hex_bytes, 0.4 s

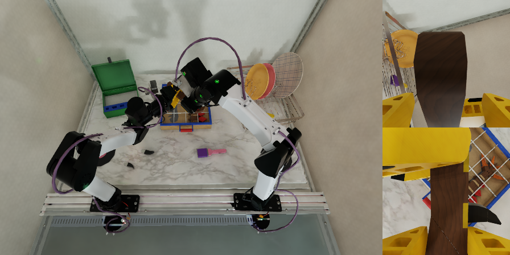R 8 572 452, -29 85 44, 64 -17 75, 34. L -44 569 496, 77 -14 62, 3 -97 -26, 59. Camera 854, 2 86 51, 100 -2 0

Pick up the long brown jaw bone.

8008008007FF808801FFF803804802800800800FFF
